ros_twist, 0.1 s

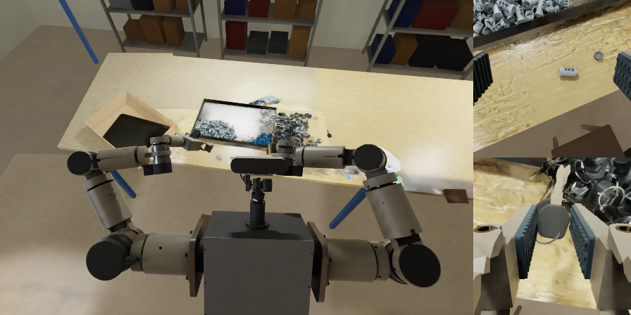R 497 -97 84, 49 1 -87, 4 -100 1, 22. L 489 220 161, 55 -32 -77, -50 -87 0, 75. Camera -166 37 1035, 55 4 -83, 4 -100 -2

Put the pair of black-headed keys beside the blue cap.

right_twist: {linear: {x: 0.013, y: 0.241, z: -0.049}, angular: {x: 0.02, y: 0.00, z: 0.94}}
right_gripper: {position: 0.016}
left_twist: {linear: {x: 0.000, y: 0.000, z: 0.000}, angular: {x: 0.00, y: 0.00, z: 0.00}}
left_gripper: {position: 0.075}
